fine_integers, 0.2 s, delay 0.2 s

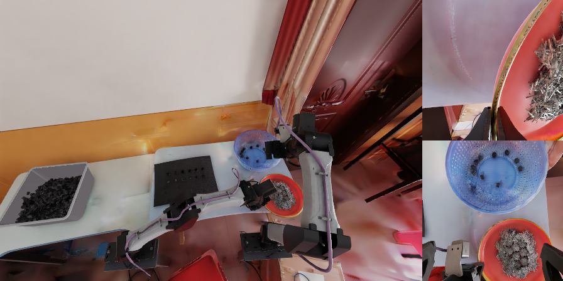R 283 -338 378, 48 0 -87, 0 -100 0, 90. L 166 -306 117, 13 -47 -87, 26 -83 49, 4. Camera -91 -40 944, 62 -4 -79, -6 -100 0
28303,-33835,37757,-30381,8,-7844,8960,16604,-30578,11750,26003,3861,867,414

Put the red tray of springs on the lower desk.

28301,-33834,37757,-30380,7,-7842,8960,16884,-30907,11703,25804,3890,1026,0
